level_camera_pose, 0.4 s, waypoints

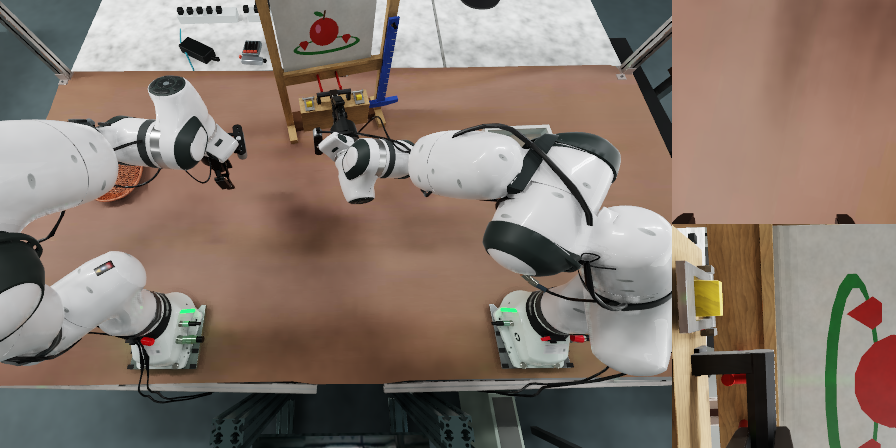R -16 679 676, -22 -6 97, 1 -100 -6, 14. L -338 775 455, 0 100 0, 23 0 -97, 71. Camera 928, -1 93 36, 100 1 0
R496670419478494597501400494014 L416694364500600500523500403071

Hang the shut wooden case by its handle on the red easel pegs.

R495668422476495597501400495000 L416694364500600500523500403070
